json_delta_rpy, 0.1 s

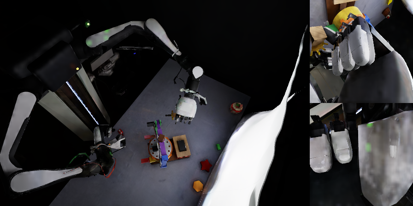R 197 -18 43, 14 70 -70, 98 -19 1, 31, tips 11 98 78, 9 42 83, 20 74 15, 38 74 5, 55 71 -2. L 438 224 138, -42 -19 -89, 44 -90 -2, 16, tips 23 -91 74, 22 -48 74, 18 -72 14, 37 -71 2, 52 -70 -7. Camera 555 -161 951, -28 41 -87, 83 56 0

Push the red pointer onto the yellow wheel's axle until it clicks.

{"right": {"grip": 0.37}, "left": {"position": {"x": 6.8, "y": -10.8, "z": 4.1}, "rotation": {"roll": -1.4, "pitch": 1.3, "yaw": 1.7}, "grip": 0.00}}
